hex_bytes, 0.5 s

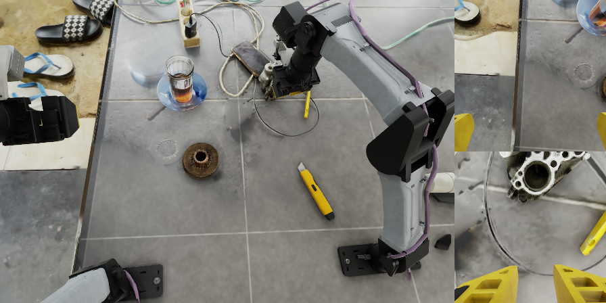R 187 579 400, -1 100 9, 97 -1 24, 27. L -294 379 197, -4 88 48, 99 -1 11, 94. Camera 685, 4 93 36, 100 -4 0

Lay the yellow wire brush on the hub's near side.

932B4C89C811812ADABAB800800800800800800000
